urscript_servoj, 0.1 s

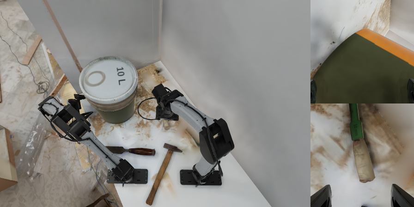R joints 34 94 73 -60 5 35, 278 -10 110, 17 1 -98, -2 -100 -2, 64. L joints 53 143 115 -83 62 -4, 369 426 69, 60 -67 -44, 61 4 79, 98. Camera -156 42 982, 51 1 -86, 2 -100 0
servoj([0.5977, 1.6422, 1.2758, -1.0531, 0.0904, 0.6158]) # right
rq_move(89) # right
servoj([0.9298, 2.4955, 2.0004, -1.4551, 1.0807, -0.0775]) # left
rq_move(0) # left

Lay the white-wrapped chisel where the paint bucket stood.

servoj([0.5636, 1.6884, 1.3545, -1.0265, 0.1011, 0.4328]) # right
rq_move(90) # right
